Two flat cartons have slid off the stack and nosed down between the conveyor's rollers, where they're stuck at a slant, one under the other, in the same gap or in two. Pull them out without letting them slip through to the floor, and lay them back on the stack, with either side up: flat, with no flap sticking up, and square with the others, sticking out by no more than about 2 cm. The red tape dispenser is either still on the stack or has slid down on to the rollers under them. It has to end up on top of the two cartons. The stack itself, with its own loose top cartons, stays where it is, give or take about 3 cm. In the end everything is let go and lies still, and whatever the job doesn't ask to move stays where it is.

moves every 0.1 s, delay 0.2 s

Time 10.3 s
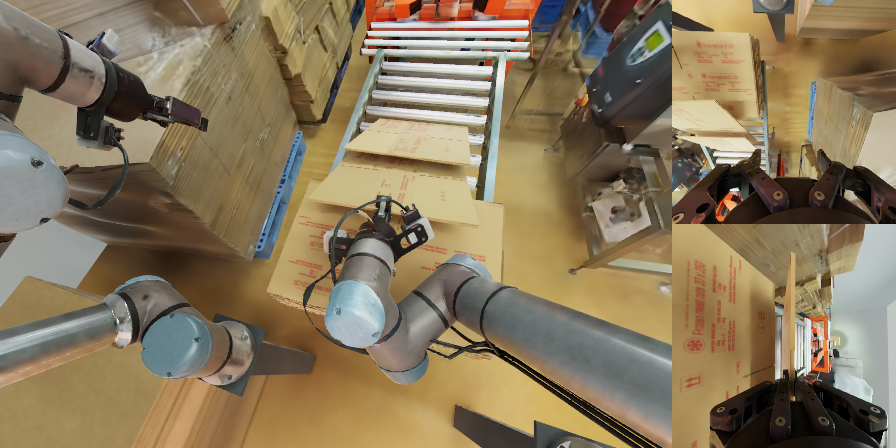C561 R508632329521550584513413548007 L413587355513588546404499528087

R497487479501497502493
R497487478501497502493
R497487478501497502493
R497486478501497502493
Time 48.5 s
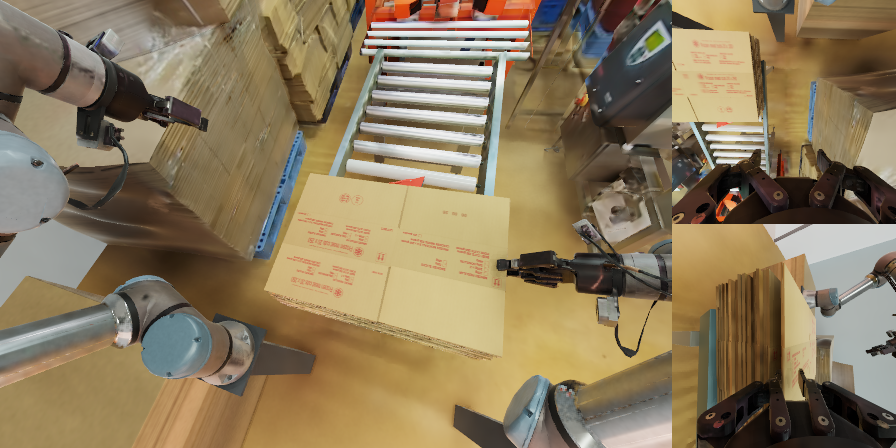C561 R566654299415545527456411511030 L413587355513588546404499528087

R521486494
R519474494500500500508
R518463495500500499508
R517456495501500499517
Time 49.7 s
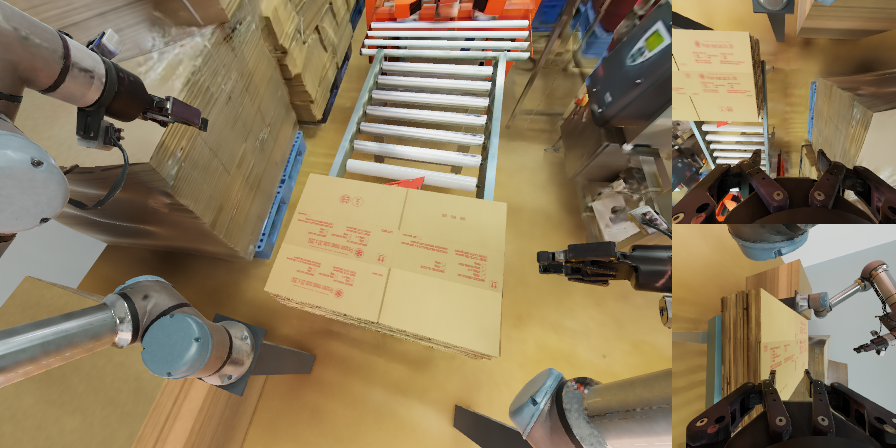C561 R577638295415545527456411511047 L413587355513588546404499528087

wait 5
L503501502
L511503507499503502500
L523506516497507503500
L539512526495512506500
L557518537493517508500
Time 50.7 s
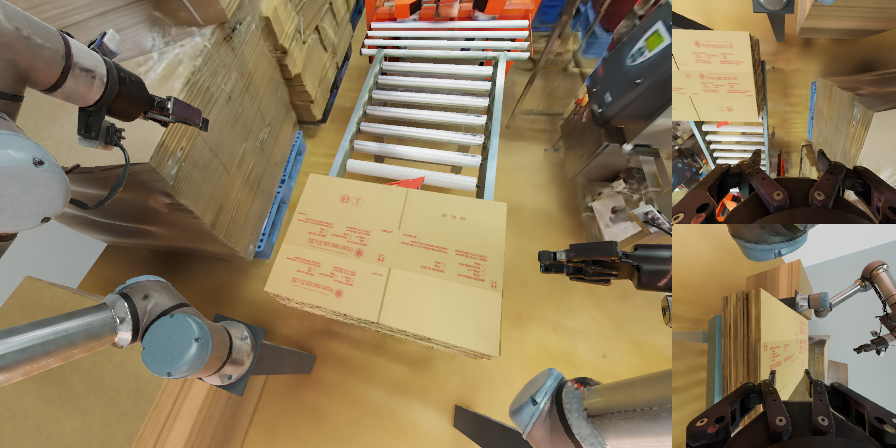C561 R577638295415546527455411511047 L414587355513588546404499528087

L574528546491522509500
L590539552490526511500
L604552556488529512500
L584544544491524509500
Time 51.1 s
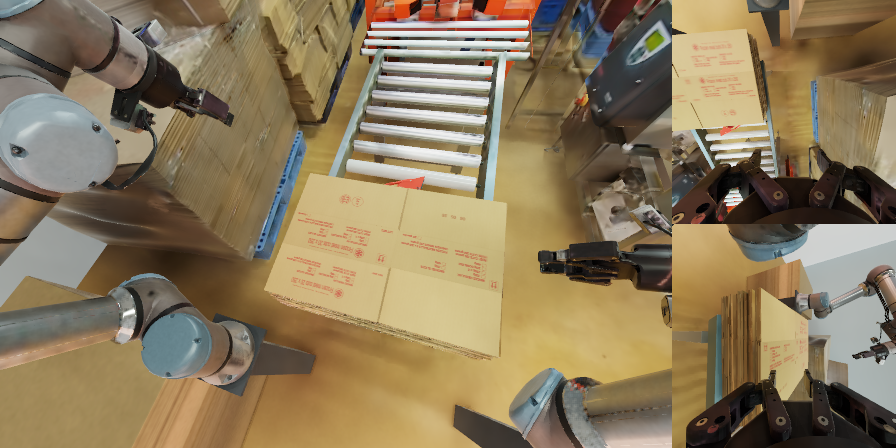C561 R577638295415546527455411511047 L426591363513591540409495540087

L592555544490526510500
L600569543489528510500
L581558533491522508500
L593574533489526509500
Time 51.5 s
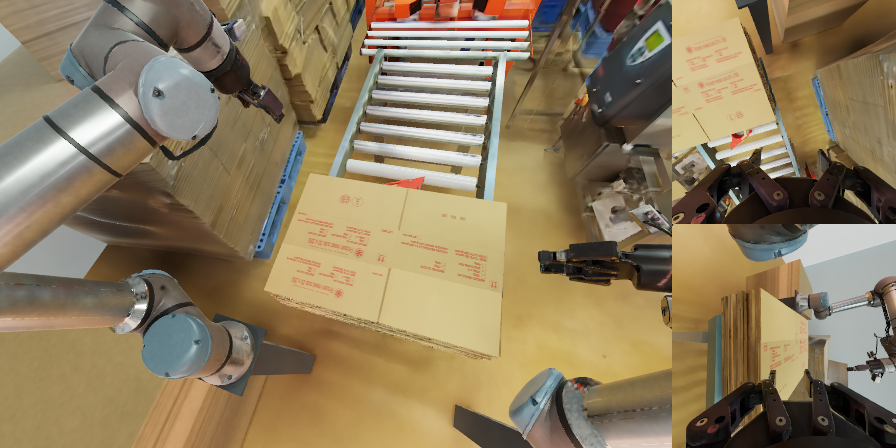C561 R577638295415546527456411511047 L448602376512595529420492560087

L600589530488528509500
L581574523490523508500
L589590520489526508500
L592603515489527508500
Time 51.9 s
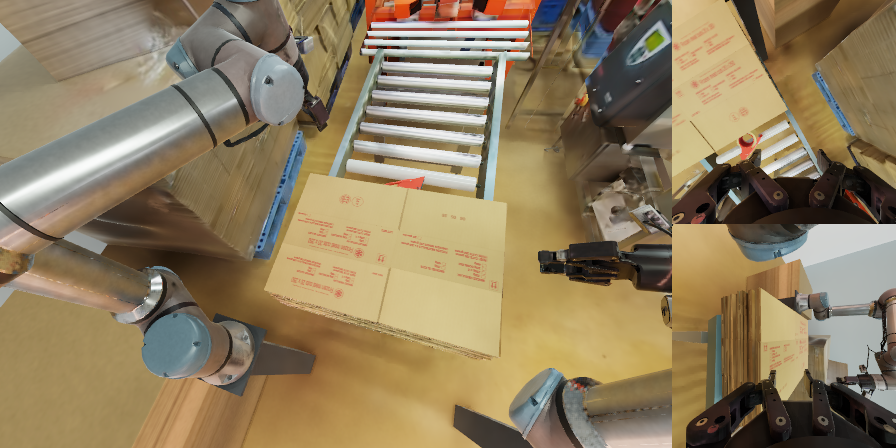C561 R577638295415546527456411511047 L470619384510598517435493576087

L573585510491522506500
L576598506490523507500
L574606501489524506500
L558585499491519505500
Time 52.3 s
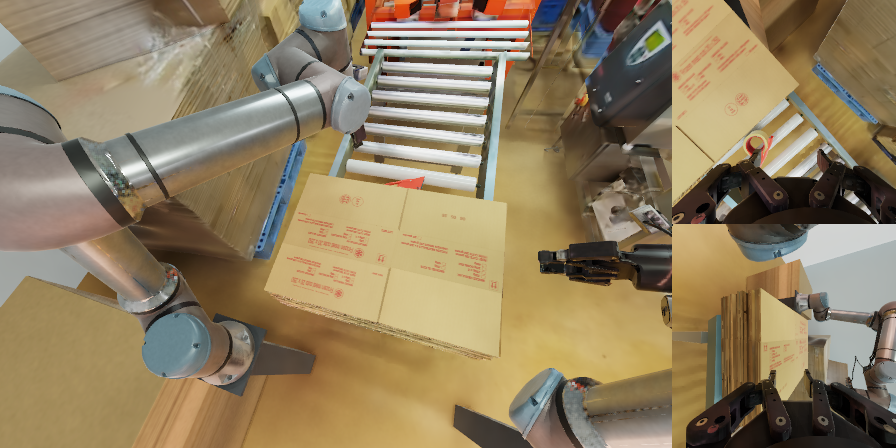C561 R577638295415546527456411511047 L490641389506600507453496588087

L558592495491520505500
L553592492491519505500
L549592489492518504500
L542583488492516504500
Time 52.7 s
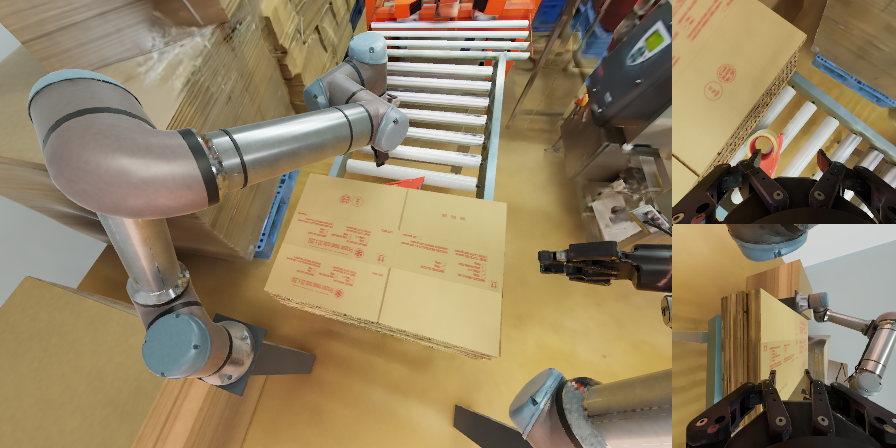C561 R577638295415546527456411511047 L506663389502600498469502595087

L532565490494513503500
L521544493496508502500
L512526496498505501500
L507514497
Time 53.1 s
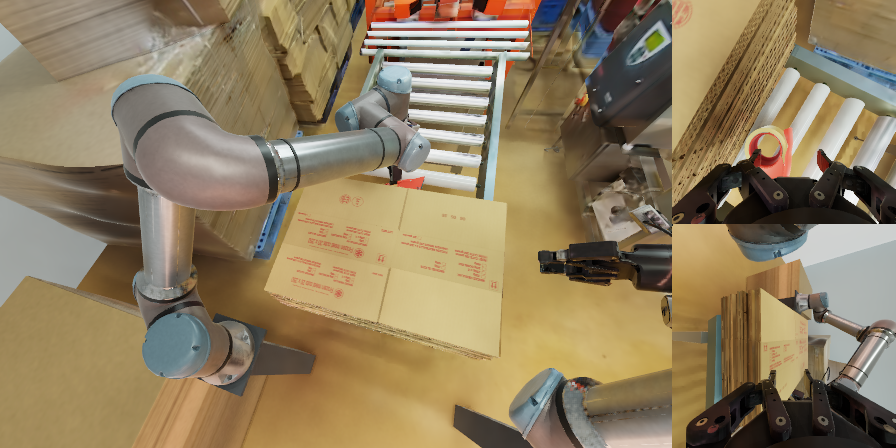C561 R577638295415546527456411511047 L516683386498600492482507598087

L504507499
L502504499
L501502499
hold
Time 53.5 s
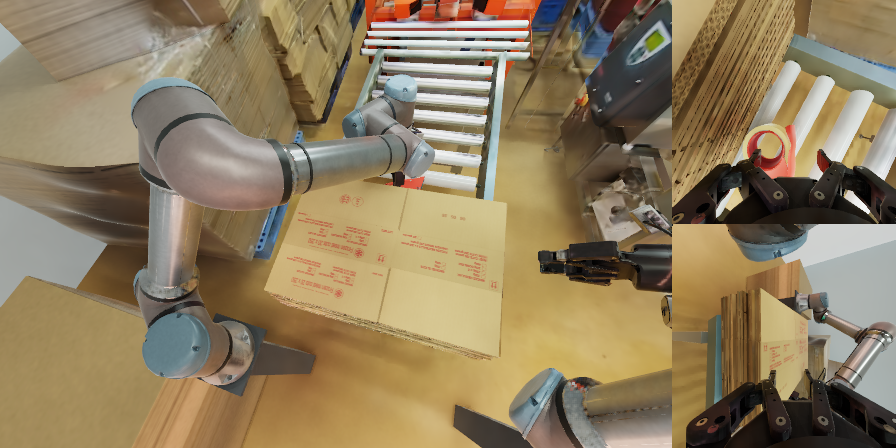C561 R577638295415546527456411511047 L518687386497600491485509598087

hold
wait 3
L500506500503500500471
L500512501506499499471
L501517501510499499471
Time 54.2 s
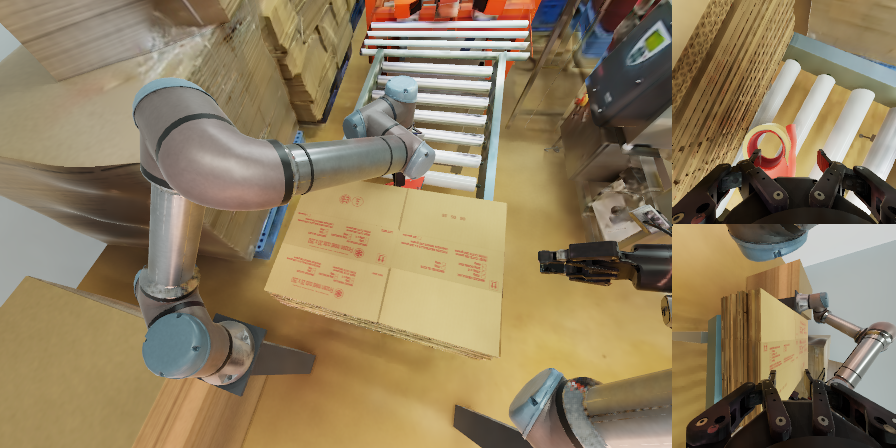C561 R577638295415546527456411511047 L518688385497600491485509599087

L501519502511499499490
L502520501509499499475
L502520501507499499492
L502521501504500499500
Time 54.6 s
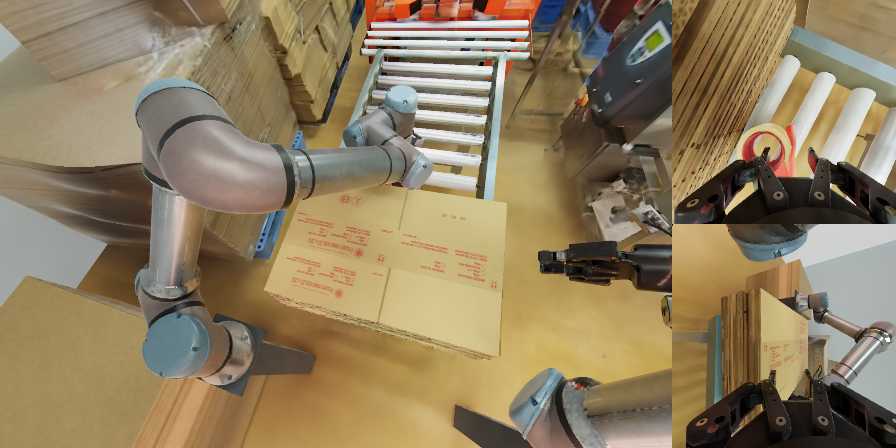C561 R577638295415546527456411511047 L518692385497600497485503599060

L501522501
L501520501
L500516501
L500511501500500500460
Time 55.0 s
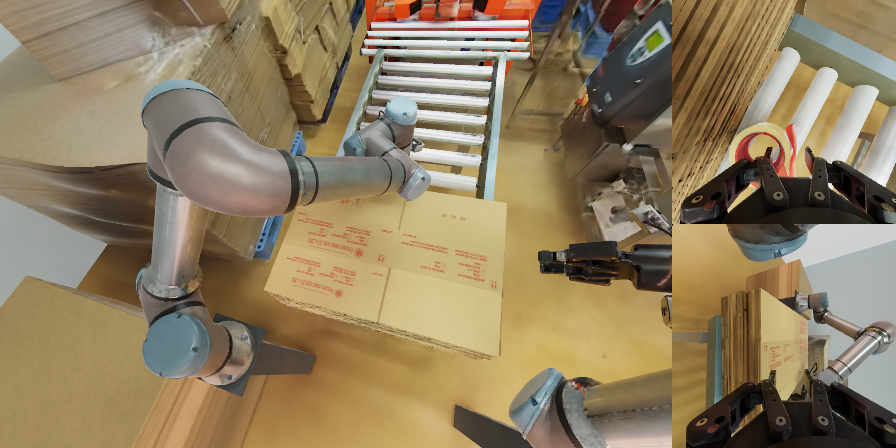C561 R577638295415546527456411511047 L519697386498600501485498599054

L500507500500500500460
L500504500500500500460
hold
L500501500500500500460
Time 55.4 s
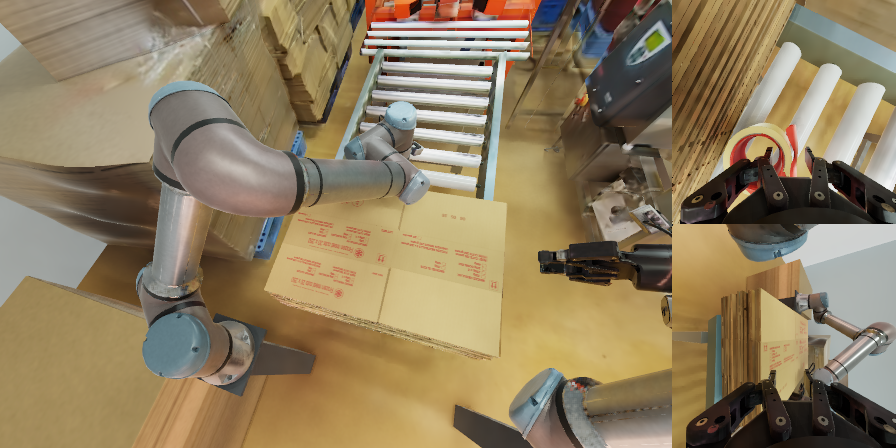C561 R577638295415546527456411511047 L519700386498600501485498599050

L500500501500500500471
L500500501500499500478
L500500501500499500478
L500500501500499500478
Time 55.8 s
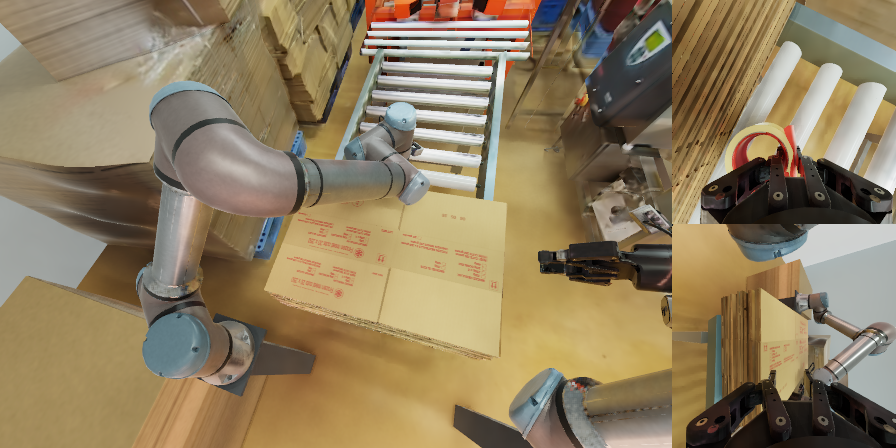C561 R577638295415546527456411511047 L519700386498600501485498599022

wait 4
L503481509
L505461518
L506441520
L506424519
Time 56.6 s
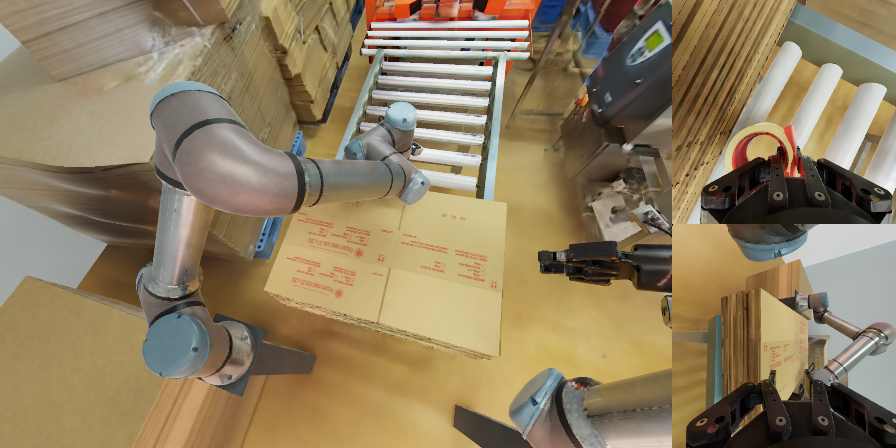C561 R577638295415546527456411511047 L519700386498600501484498599022

L505414514
L503410509
L501429506
L501428504
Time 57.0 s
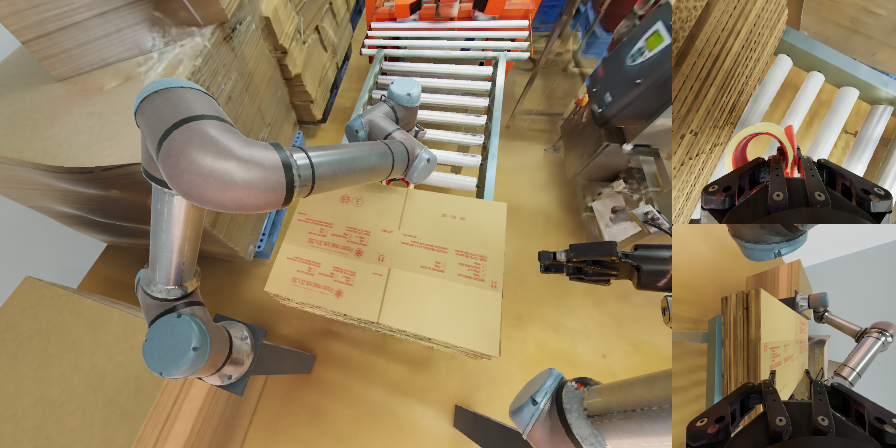C561 R577638295415546527456411511047 L520685390498600501484499599022

L500427503
L500420500
L499414497
L495413487
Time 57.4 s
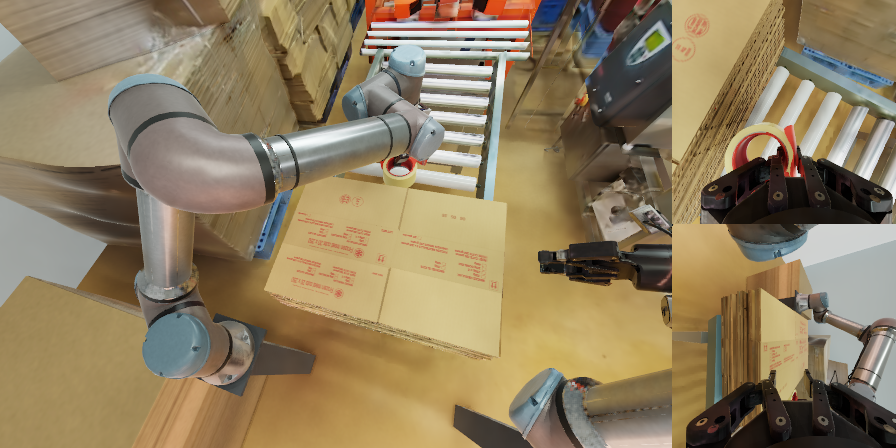C561 R577638295415546527456411511047 L521668391498600501484499599022

L493414478
L490416468
L492436473
L490437469
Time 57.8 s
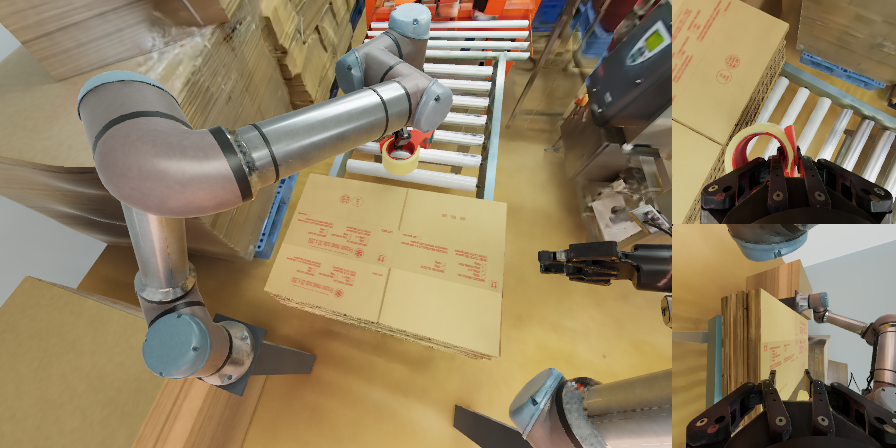C561 R577638295415546527456411511047 L520649389498600501484499599022

L493455477
L495468483
L497479490
L499487495
